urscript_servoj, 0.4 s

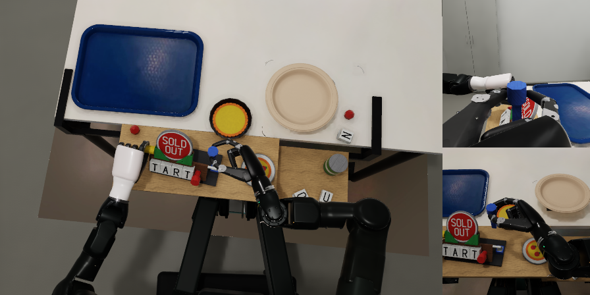R joints -65 -25 79 -19 67 6 -65, 432 99 241, 11 99 0, 99 -11 0, 24, tips 0 101 182, 1 141 180, -8 100 123, -30 101 120, -51 110 120. L joints -6 41 -15 -10 66 6 7, 456 302 87, 61 -32 -72, 74 -9 67, 24, tips 12 108 184, 12 148 184, 14 106 127, 37 110 123, 59 116 121. Camera 226 54 1233, 22 2 -98, 9 -100 0
servoj([-1.1348, -0.4436, 1.3745, -0.3234, 1.1664, 0.1015, -1.1371]) # right
rq_move(167) # right
set_thumb([0.000, 0.101, 0.182]) # right
set_index([0.001, 0.141, 0.180]) # right
set_middle([-0.008, 0.100, 0.123]) # right
set_ring([-0.030, 0.101, 0.120]) # right
set_little([-0.051, 0.110, 0.120]) # right
servoj([-0.1044, 0.7198, -0.2644, -0.1686, 1.1506, 0.1001, 0.1305]) # left
rq_move(173) # left
set_thumb([0.012, 0.108, 0.184]) # left
set_index([0.012, 0.148, 0.184]) # left
set_middle([0.014, 0.106, 0.127]) # left
set_ring([0.037, 0.110, 0.123]) # left
set_little([0.059, 0.116, 0.121]) # left

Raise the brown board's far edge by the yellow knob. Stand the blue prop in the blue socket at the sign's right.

servoj([-1.0006, -0.3989, 1.3826, -0.2170, 1.0358, 0.0760, -1.0512]) # right
rq_move(220) # right
set_index([0.001, 0.140, 0.180]) # right
servoj([-0.0219, 0.6640, -0.2367, -0.1093, 1.2250, 0.1086, 0.3975]) # left
rq_move(231) # left
